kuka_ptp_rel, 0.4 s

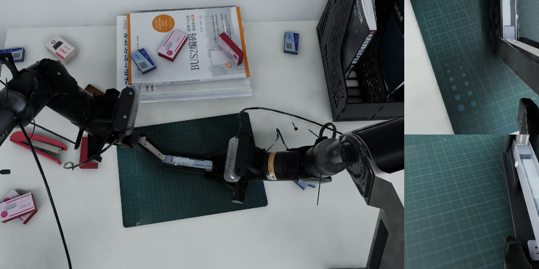R joints 18 119 -34 -67 -53 8, 265 -43 14, 17 82 -54, 98 -20 1, 34. L joints -11 106 -67 -34 62 108, 299 123 93, -10 -46 -88, -98 20 1, 7. Camera -3 -10 854, 38 -2 -93, -3 -100 0

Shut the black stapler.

R: GRIP(23.2)
L: PTP_REL {A1 -7.37, A2 -0.23, A3 -3.31, A4 -0.43, A5 -0.33, A6 -8.57}
L: GRIP(6.4)
